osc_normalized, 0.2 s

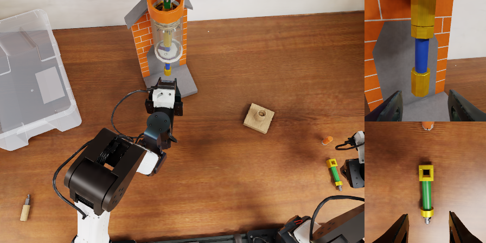R 165 -438 91, 26 1 -97, 6 -100 1, 35. L 449 36 127, 99 -16 -4, -16 -99 2, 41. Camera 23 29 893, 37 -3 -93, -8 -100 0

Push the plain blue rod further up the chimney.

[0.000, 0.000, 0.000, 0.000, 0.000, 0.000, 0.29, 0.009, -0.004, 0.001, 0.000, 0.000, 0.000, 0.18]
